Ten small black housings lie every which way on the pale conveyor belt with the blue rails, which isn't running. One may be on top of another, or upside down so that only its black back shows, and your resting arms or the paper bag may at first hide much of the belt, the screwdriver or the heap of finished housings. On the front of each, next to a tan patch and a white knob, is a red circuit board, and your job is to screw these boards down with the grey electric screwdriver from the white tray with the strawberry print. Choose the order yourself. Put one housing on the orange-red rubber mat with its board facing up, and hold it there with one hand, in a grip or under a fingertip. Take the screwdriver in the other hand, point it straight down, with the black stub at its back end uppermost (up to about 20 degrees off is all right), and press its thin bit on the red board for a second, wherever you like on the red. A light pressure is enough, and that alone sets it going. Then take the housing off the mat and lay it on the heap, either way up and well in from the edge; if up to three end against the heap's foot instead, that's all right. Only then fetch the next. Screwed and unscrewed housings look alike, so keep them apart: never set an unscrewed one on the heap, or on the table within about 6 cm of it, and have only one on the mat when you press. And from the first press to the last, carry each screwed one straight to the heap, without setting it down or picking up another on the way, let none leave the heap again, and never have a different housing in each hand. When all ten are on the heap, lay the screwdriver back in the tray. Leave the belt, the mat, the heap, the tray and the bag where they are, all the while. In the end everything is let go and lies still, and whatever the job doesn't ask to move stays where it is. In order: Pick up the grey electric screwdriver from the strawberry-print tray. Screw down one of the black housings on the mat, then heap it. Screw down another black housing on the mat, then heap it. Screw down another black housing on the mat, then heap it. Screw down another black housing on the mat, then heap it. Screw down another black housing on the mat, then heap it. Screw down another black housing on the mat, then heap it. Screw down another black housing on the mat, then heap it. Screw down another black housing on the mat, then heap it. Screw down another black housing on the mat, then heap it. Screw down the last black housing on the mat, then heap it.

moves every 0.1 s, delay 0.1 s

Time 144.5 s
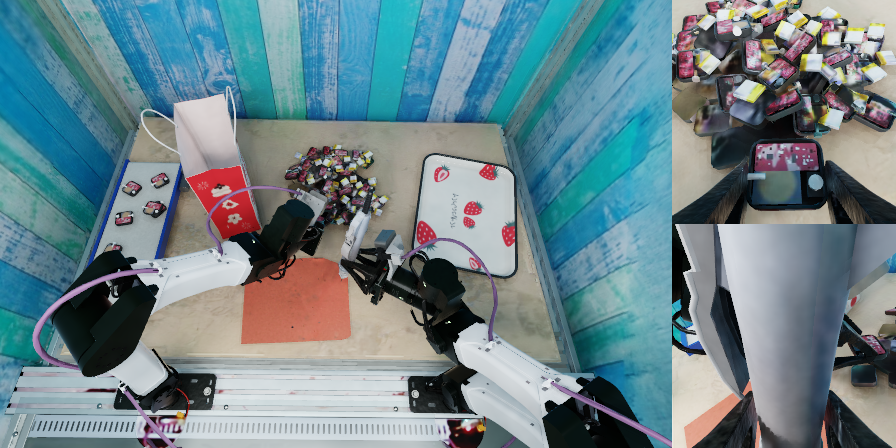C562 R507670321415512550552526582032 L491692356533563571588507453041

R503491494504497500490 L520464549506488492500
R503490493504497500490 L521465547506488492500
R503489492505497501490 L520466547506489492500
R503489493505497500490 L520467548506489492500
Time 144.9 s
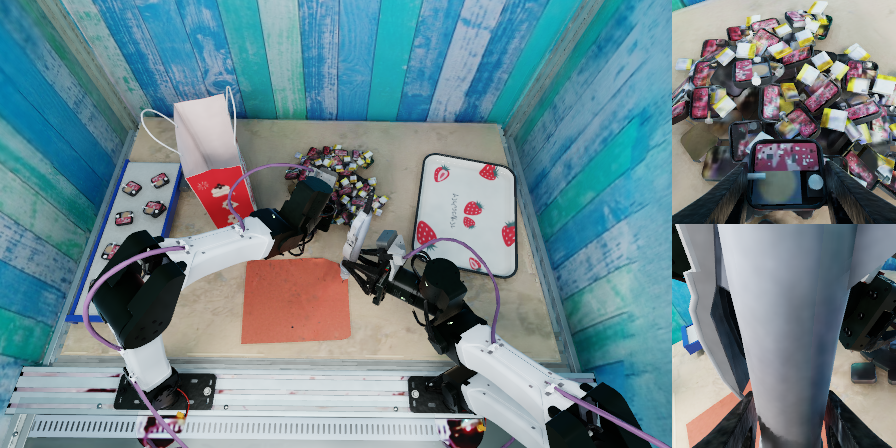C562 R507670320414513550552526581032 L495690367525562574592508462041

R503490493505497500490 L519468547506489492500
R503490493505497500490 L520469547507489492500
R504490493505497500490 L520471546507490492500
R504490493505497500490 L519471542507491492500
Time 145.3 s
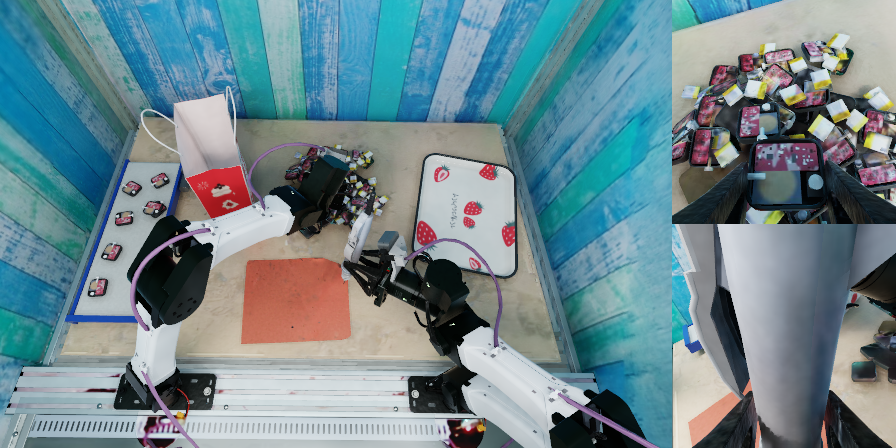C562 R508670320414513550551526582032 L500688381516562577596510473041

R504489492505497500490 L519476541508492490500
R504489492504497500490 L518479539509493489500
R503490492504497500490 L516479530509495489500
R503490493504497500490 L514486522509497490500
